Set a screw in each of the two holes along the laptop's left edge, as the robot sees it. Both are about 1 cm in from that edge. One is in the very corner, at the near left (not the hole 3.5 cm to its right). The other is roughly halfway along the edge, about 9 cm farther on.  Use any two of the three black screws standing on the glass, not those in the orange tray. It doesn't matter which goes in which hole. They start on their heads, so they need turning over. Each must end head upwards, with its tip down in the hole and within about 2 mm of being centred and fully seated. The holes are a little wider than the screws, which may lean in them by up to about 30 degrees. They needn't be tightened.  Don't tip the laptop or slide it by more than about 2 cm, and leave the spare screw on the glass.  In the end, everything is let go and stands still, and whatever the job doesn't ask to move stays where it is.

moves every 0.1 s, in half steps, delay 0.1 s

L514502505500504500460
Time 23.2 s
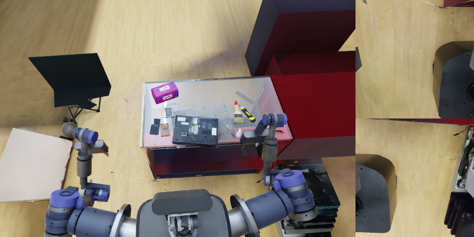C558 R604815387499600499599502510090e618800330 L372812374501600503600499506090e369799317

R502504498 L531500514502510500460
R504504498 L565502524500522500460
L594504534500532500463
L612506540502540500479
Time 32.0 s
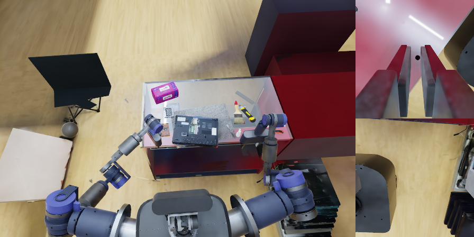C558 R604816387499600499599502510090e618800330 L453836405501600500555499417006e397782343

L500500500500500500495
hold
hold
hold
L500500500500500500509
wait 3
L500500500500500500514
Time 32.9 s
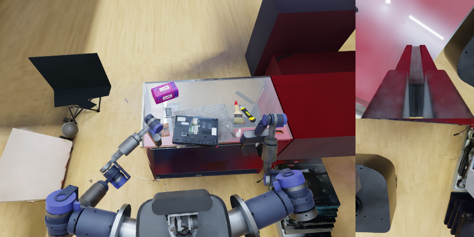C558 R604816387499600499599502510090e618800330 L453836405501600500555499417000e397782343

L500500500500500500513
hold
hold
hold
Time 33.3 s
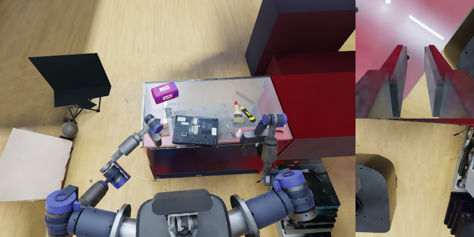C558 R604816387499600499599502510090e618800330 L453836405501600500555499417014e397782343

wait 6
L500502500
L500502500500500500495
L500500500500500500495
L500500500500500500495
L500500500500500500495
hold
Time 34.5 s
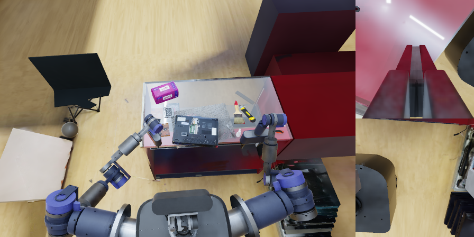C558 R604816387499600499599502510090e618800330 L453836406500600500555500417000e397782343

hold
hold
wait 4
L500500500500500500513
L500500500500500500513
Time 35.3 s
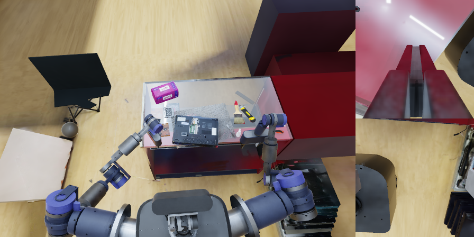C558 R604816387499600499599502510090e618800330 L453836406500600500555500417009e397782343

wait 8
L500498500
L498496500
L498492500
L500486502
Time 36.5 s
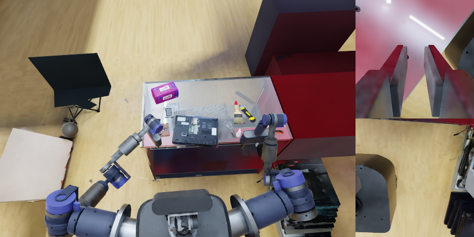C558 R604816387499600499599502510090e618800330 L452836405500600500555500417014e397782343

L498488504
L494492504
L494498504
L496504504
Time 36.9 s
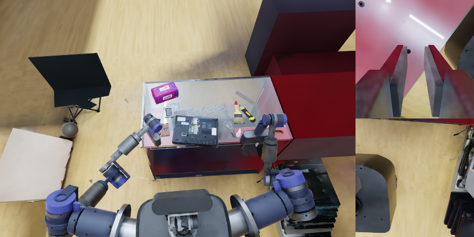C558 R604816387499600499599502510090e618800330 L451835406500600500556500417014e397781343

L498506504
L500504502
hold
hold
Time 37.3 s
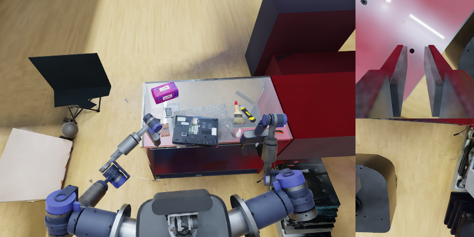C558 R604816387499600499599502510090e618800330 L451836406500600500555500417014e397781343

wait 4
L500502502
L500502504
L500502504
hold
L500502502
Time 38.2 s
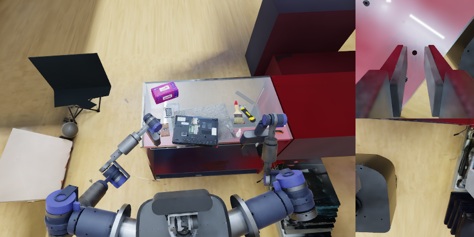C558 R604816387499600499599502510090e618800330 L451836407500600500556500417014e397781343

L500502504
hold
L500502500
hold
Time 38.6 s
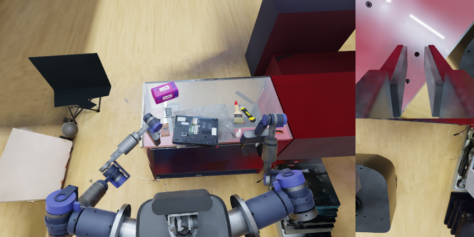C558 R604816387499600499599502510090e618800330 L451836407500600500556500417014e397781344

L500502502
L500504502
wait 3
L498498500
L498496498
hold
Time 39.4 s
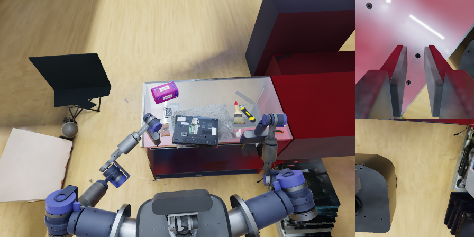C558 R604816387499600499599502510090e618800330 L451836408501600500555500417014e397781344

hold
hold
hold
L500502500
L502504500
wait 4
L500504500
L500506500
hold
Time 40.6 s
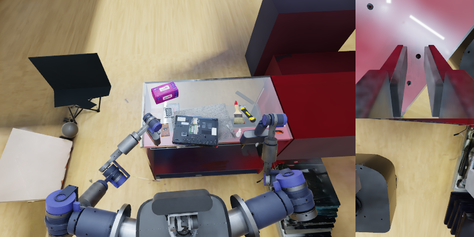C558 R604816387499600499599502510090e618800330 L451837408501600500555500417014e397781344

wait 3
L500500500
L500498500
L500498500500500500495
L498500500500500500495
L500500500500500500495
L500500500500500500495
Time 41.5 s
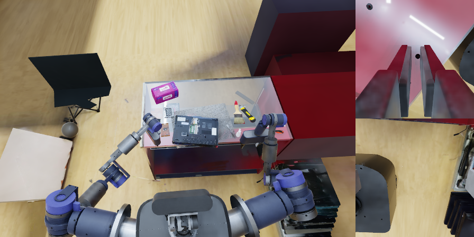C558 R604816387499600499599502510090e618800330 L451837407501600500555499417003e397781344

hold
hold
hold
L500500500500500500509
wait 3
R494488502504496504460 L500494500502500496500
R488476503506494506460 L500490500503502492500
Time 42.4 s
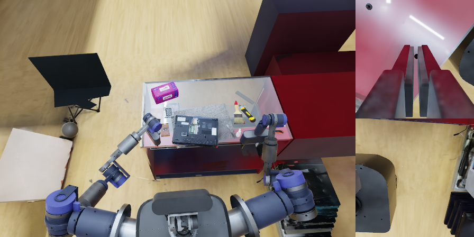C558 R603815387497600500599503512071e617800331 L451836407502600500555500417003e395782343

R457466513511488515460 L498478500505504480500
R428458521519482521463 L498466502510506471500
R410460526524476526479e472502502 L498464502512508467500
R402466530526472530500e472506494 L498462504513508463500
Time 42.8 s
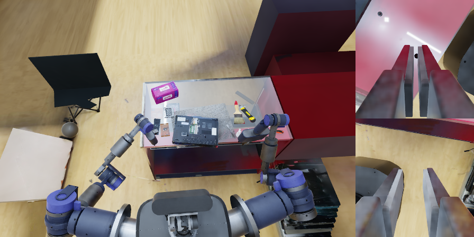C558 R590807391482598511595514526013e612800331 L451830408521597507550495414003e387786338

R400472529526472532500 L498460506513508459500
R396474529526474532500 L498460506513508459500
R394476529524474532500 L500460506513508461500
R394478529524472532500 L501460508513508461500
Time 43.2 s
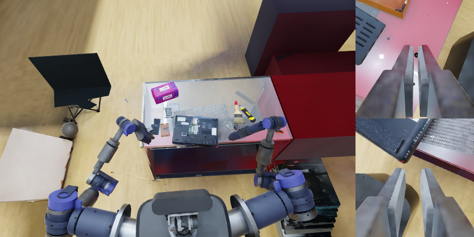C558 R567800398456587524582528550013e604802328 L451820410551585514542490410003e376793330

R394480529526472530500e470512470 L501462510513508459500
R394482529526474530500e474510470 L501462510513508459500
R394484529524474532500 L503462512511506461500
R394484527524474532500 L505464514511506461500
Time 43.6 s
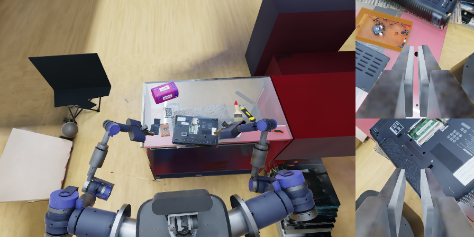C558 R544796405432568527562533572013e596804323 L452811412575563517532488406003e372797322

R392484529524474532500 L507464515513508459500
R392486529524472532500 L507464515513508459500
R392486529526472532500 L509464517511508459500
R392486529524474532500 L511464517511508459500
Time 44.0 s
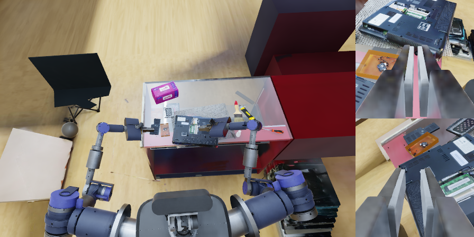C558 R521793411413544522536528589013e587803321 L453804415592535516521489403003e373799319

R390486529524474532500 L515464517513508461500
R388486531524474532500 L517464519513508461500
R388488529524474530500 L519466519513508459500
R390488529524472530500 L521468517511508459500
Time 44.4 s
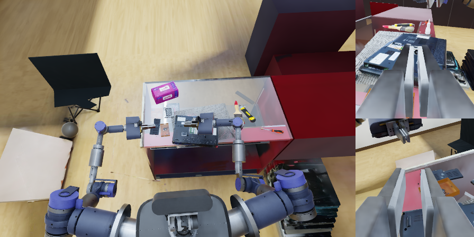C558 R497791417402520509512514598013e578798328 L457797419599504513513495401003e379798323

R398488525520476527500 L525472514508508464500
R406490522516480523500 L527476514508506470500
R425496515511486517500 L523482510507504478500
R443498510507492511500 L520488503505504486500
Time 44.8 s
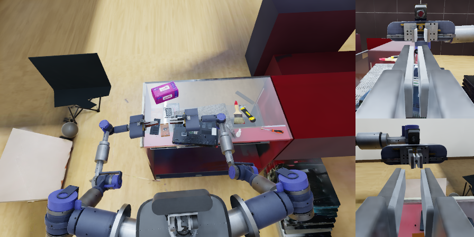C558 R477790422400502494494502600013e570790339 L462793422598481508508499400003e385795329

R460502505504496504500 L516494503500502494500
R472504502 L512496503
R484504499 L506498500
R494502498 L502498500
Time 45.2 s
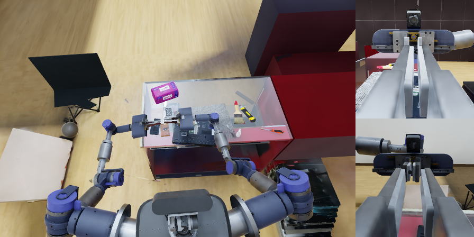C558 R470791422400500493493500600013e568786343 L464792422597479506506499400003e387794331

hold
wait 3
R498502500
R496506498
R494508498
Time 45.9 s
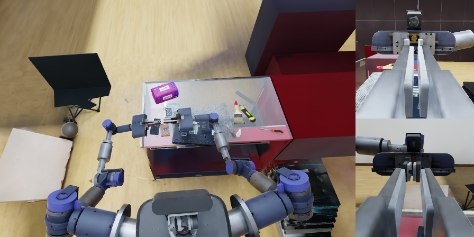C558 R470791422400500493493500600013e567786343 L464792422597479506506499400003e387794331

R490506497
R490504499
R494502500
R496500500
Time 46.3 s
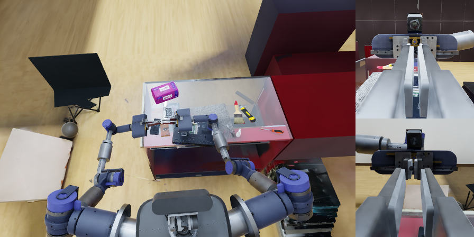C558 R468792422400500493493500600013e567785343 L464792422597479506506499400003e387794331

hold
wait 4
R500502500
R498502498
hold
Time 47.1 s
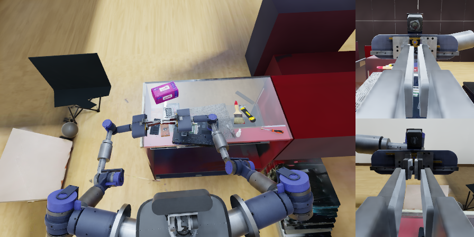C558 R468793422400500493493500600013e566785343 L464792422597478506506499400003e387794331

R498500500
R496500500
hold
R498502500
R498502500
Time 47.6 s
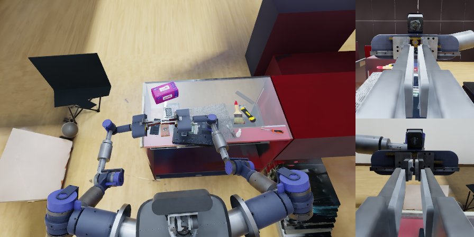C558 R467793422400500493493500600013e566785343 L464792422597478506506499400003e387794331

R496500500
hold
R498500500
R498502500
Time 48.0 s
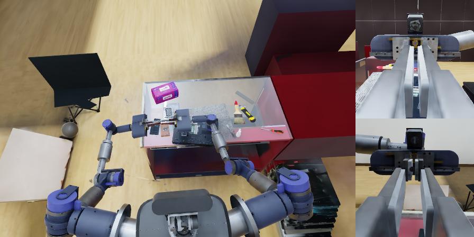C558 R467793422400500493493500600013e566785343 L464792422597478506506499400003e387794331

R498502500
R500500500
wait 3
R498502500500500500495
R500502500500500500495
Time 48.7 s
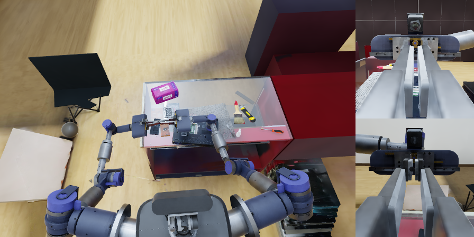C558 R466793422400500493493500600008e566785343 L464792422597479507507499400003e387794331

R500500500500500500495
R500500498500500500495
R500500500
hold
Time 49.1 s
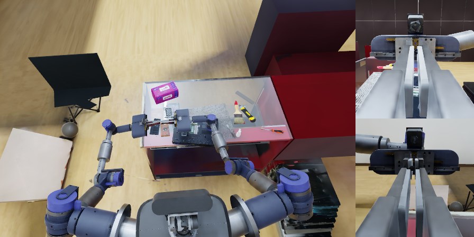C558 R466793422400500493493500600004e566785343 L464792422597479507507499400003e387794331

hold
R500500498500500500508
hold
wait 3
L500500500500500500514
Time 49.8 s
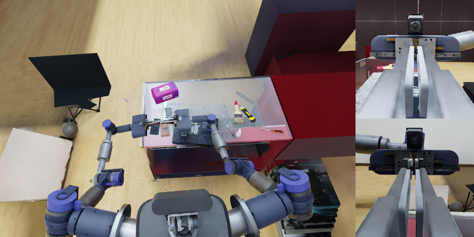C558 R466793422400500493493500600004e566785343 L464792422597478507507499400003e387794331

L500500500500500500510
hold
hold
hold
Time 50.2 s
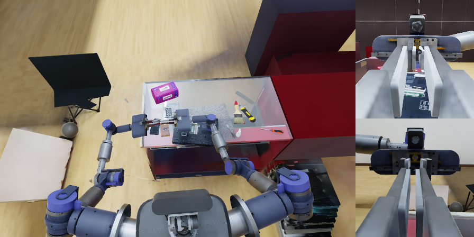C558 R466793422400500493493500600004e566785343 L464792422597478507507499400013e387794331

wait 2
R502500500 L498500500
R504500500498500498500 L496502500500500502500
R508500503494502494500 L492502497497498508500
R510500501495504492500 L488504497497498512500
R512502499495504492500 L484508497497496514500
R514502499493504491500 L484506497495496516500
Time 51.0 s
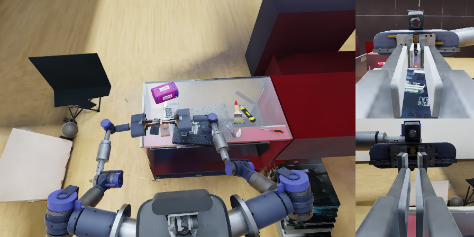C558 R468793422400505495495504600004e566787341 L462791422599486509508498400013e385795329

R514502501493504489500 L484508495495496516500
R514504501493504489500 L484508495495496516500
R514502501493506489500 L484510493495498516500
R514504501493506487500 L486510493495498518500
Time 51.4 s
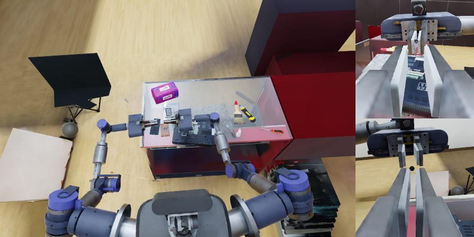C558 R471793422401513498500511599004e568789339 L459793421599498511511495401013e381797325

R514504501493506487500e518514493 L486508495495496518500
R514504501493506489500e520514493 L486510493497496516500
R514506501495506490500 L486512493495496516500
R514506501493508487500 L486510493495496516500
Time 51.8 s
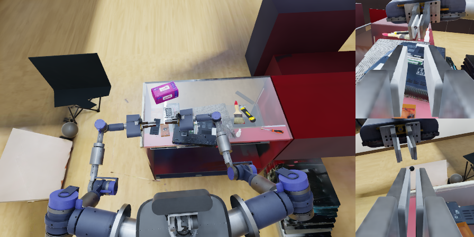C558 R473793422402521501505516599004e570791337 L456795419598511514515492401013e378798322

R514506501493508487500 L489510491497496516500
R512506501495506490500 L489512491495496516500
R512506503495508490500 L489512491495498516500
R514506503493508487500 L489512491495498516500
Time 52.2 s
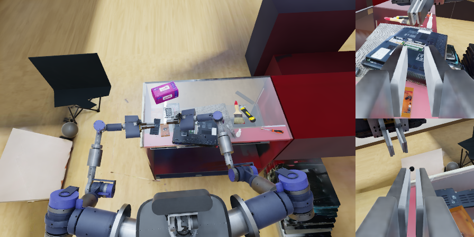C558 R476795422405530506513521597004e571792335 L454797418596523516518490402013e374798321

R512508501493508487500 L491512491495496518500
R512508503495508488500 L491512491495496518500
R512508501495508488500 L491510491495496516500
R512508503495510490500 L491512491495496516500
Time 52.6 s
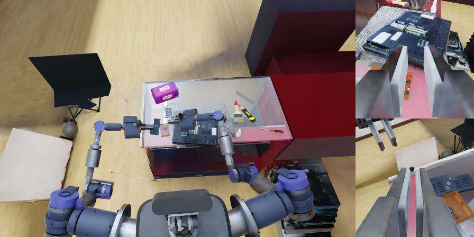C558 R478796423409539511521524595004e572793335 L452799416592536518523488403013e371798320

R510510503495510490500e512506499 L491514491497498516500
R508510501493510487500e514504501 L491512491497498516500
R510510503495510488500 L491512491495496516500
R510510503495510488500 L493512491495496516500
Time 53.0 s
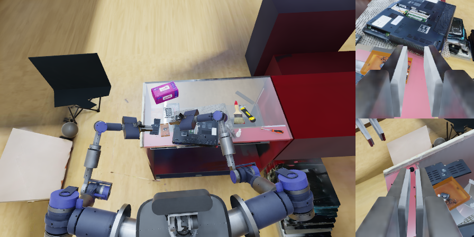C558 R480798423413548515531527591004e573794334 L450802414586547518527488404013e369797320

R510512501495510488500 L493514491495498516500
R508510501495510488500 L493514491495498516500
R506510502493512487500 L493512491495496518500e506498506
R506510502495512488500 L493512491495496518500e508498507
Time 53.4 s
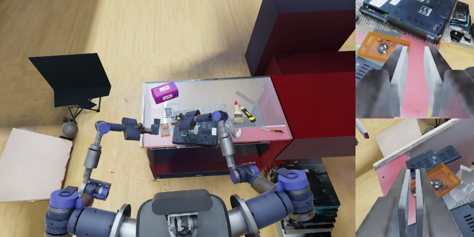C558 R483802424420557520542528586004e573794334 L448806412579559518531487406013e368797321

R506510502495510488500 L495512492495498516500
R506512502495512490500 L495512492495498516500
R506510500495512490500 L495512492495496516500
R504512500495512488500 L495512492497496516500
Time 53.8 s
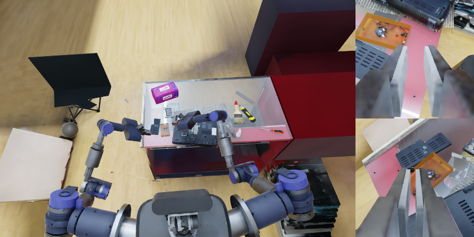C558 R485804424428564525552528581004e571794334 L447808410571569517535486407013e369796324

R504512500495514488500 L495514492497498516500
R504510500493514487500e501496510 L495514492495498516500
R504512500493512487500e503494514 L497512492495496516500
R504510502495512488500 L497514492495496516500
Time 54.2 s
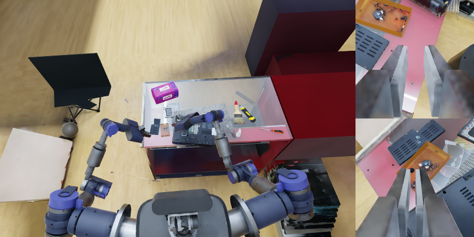C558 R485806424436572528562526574004e569793334 L446812408561577516539487409013e370794326

R504512502495514488500 L494514494495496516500
R504512502495514488500 L496512494495498516500
R502512502495514490500 L497514492495498516500
R500510500495514490500 L497514492495496516500
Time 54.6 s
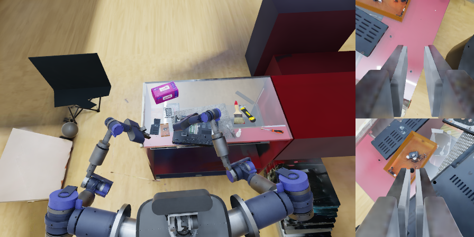C558 R486809425447579532573523565004e567791336 L445814406551585514542489410013e371792329

R500510500493516487500e495488518 L496514494495496516500
R500512500493516487500e497488522 L496514494495498516500
R500510500495514488500 L496514494495498516500
R502512502493516487500 L498516494495496516500
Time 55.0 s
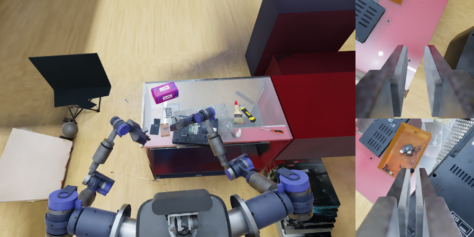C558 R487812425459585533582519554004e564788338 L444818404540591511546490412013e374791332

R498512500493516489500 L498516494495496516500
R500512500495516490500 L496516494495498516500
R500510500493516489500e491482521 L498516496495498516500
R498510500493516489500e492478528 L498514496495496516500
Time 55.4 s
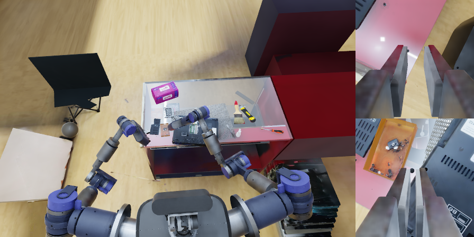C558 R486815424470590532590515541004e560785341 L444822403529595508549492413013e377789335

R500510502493518487500 L498516496495496518500
R500512502493518487500 L498516498495498518500
R498510500493516489500 L500516500495498516500
R498510500493518489500 L500516500495496516500
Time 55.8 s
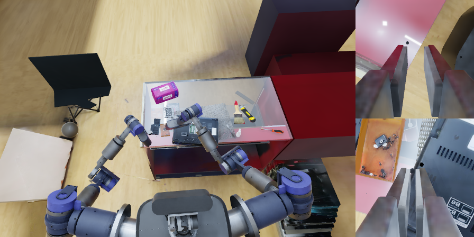C558 R487818425482594530596509528004e556779345 L444825402516599504552495415013e382786339

R498510500493520489500e482468523 L500516500495496516500
R498510500493518489500e484466525 L500518502495496516500
R498510502493514489500 L500516504495498514500
R498508502495514492500 L502512504495498510500
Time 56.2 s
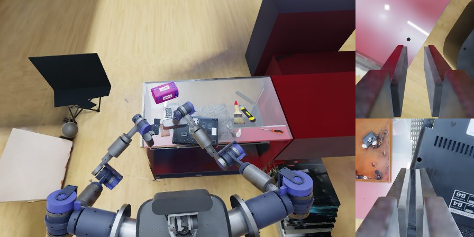C558 R487821425494596526599502514004e552773348 L443829403505600501555498416013e387784341

R498506502496510496500 L500510504497498508500
R500504500496506498500 L500508502
R500504500 L500506500
L500504500
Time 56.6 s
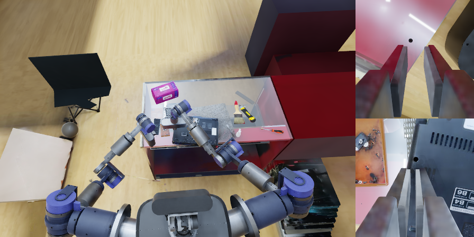C558 R486822425498597524600500508004e550770349 L443831403501600499555499417013e389783343

hold
R500502500 L500502502
Re510502507
Re509500509
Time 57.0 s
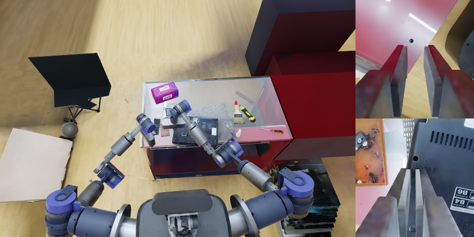C558 R486822424498597524600500508004e550770350 L443831403501600499556499417013e389782343

hold
hold
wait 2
R502500504
R504500506
